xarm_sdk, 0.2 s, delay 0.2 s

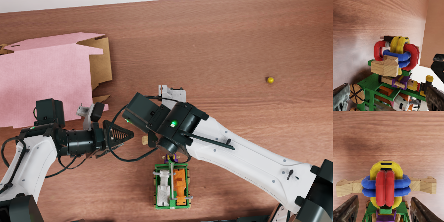R 243 6 170, 30 0 -95, -6 -100 -2, 50. L 242 127 135, 14 -88 -46, 3 -46 89, 69. Camera 38 20 909, 33 -1 -94, -7 -100 -1
right.set_servo_cartesian([243.1, 6.3, 170.4, -178.7, -17.4, -3.7])
right.set_gripper_position(442)
left.set_servo_cartesian([242.5, 127.3, 134.9, 117.4, -2.4, 7.9])
left.set_gripper_position(610)

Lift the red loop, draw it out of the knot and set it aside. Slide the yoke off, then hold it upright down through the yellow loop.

right.set_servo_cartesian([247.2, 5.1, 165.9, -180.6, -18.7, -3.2])
right.set_gripper_position(436)
left.set_servo_cartesian([243.5, 128.9, 146.7, 119.8, 16.0, 16.7])
left.set_gripper_position(620)
